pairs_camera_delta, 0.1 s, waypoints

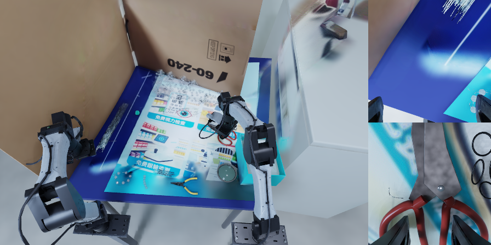R 199 60 1122, 0 57 82, 65 -62 43, 40. L -413 140 914, -7 44 89, 93 -29 21, 84. Camera 972, 1 -57 -82

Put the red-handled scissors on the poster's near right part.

R: rotation rx=-0.2 ry=+0.1 rz=-0.1 grip=-15 | L: position x=+0 y=+0 z=+0 rotation rx=+0.0 ry=+0.1 rz=+0.2 grip=+1
